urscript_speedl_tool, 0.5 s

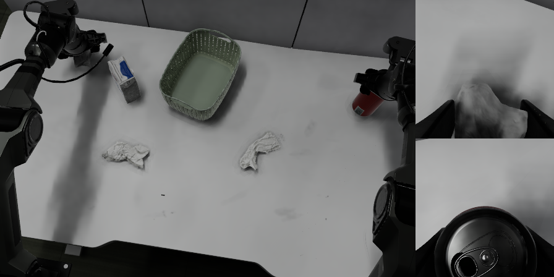R 393 827 443, 13 89 45, 96 1 -29, 56. L -320 895 587, -8 93 35, 98 1 21, 53. Camera 943, 0 93 36, 100 0 0

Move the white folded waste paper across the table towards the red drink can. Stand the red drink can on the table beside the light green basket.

speedl(in_tool([0.017, -0.001, -0.034, 0.00, 0.00, 0.00]), a=5) # right
rq_move(127) # right
speedl(in_tool([0.000, 0.000, 0.000, 0.00, 0.00, 0.00]), a=5) # left
rq_move(133) # left
